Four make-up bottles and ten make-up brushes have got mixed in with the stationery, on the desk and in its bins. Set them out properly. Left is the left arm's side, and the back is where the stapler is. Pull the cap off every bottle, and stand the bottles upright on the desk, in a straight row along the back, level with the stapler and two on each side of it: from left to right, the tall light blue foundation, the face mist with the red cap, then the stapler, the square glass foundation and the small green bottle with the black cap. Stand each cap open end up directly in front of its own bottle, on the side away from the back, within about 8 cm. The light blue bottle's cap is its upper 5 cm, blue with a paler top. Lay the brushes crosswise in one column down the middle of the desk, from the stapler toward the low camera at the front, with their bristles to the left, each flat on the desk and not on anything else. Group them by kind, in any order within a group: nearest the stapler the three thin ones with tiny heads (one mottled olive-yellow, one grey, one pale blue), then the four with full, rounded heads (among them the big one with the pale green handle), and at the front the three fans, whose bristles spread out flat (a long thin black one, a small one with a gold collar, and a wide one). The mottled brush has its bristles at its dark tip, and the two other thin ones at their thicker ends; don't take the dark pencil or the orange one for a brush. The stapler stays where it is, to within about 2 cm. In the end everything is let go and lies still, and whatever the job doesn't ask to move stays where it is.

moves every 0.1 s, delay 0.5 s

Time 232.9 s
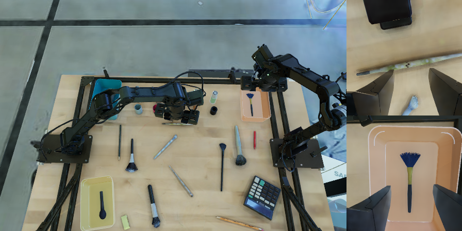C566 R604738384500599516600501494043 L511756353505600499597495476035

L466475416501546503500
L466481430501541503500
L482491469501520501500
L495498495500503500500
L499500502
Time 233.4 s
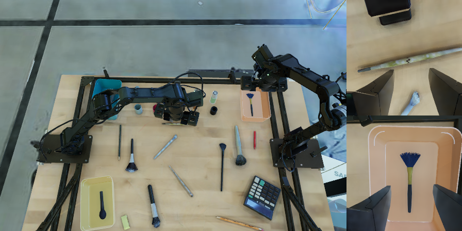C566 R604738384500599516600501494043 L509754349504600499594496467035

hold
hold
hold
L500514500
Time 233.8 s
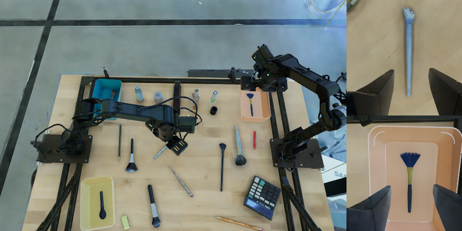C566 R604738384500599516600501494043 L499748327501600498571498430035

L501528499
L501535500
L501532500
L500523500
L499515500
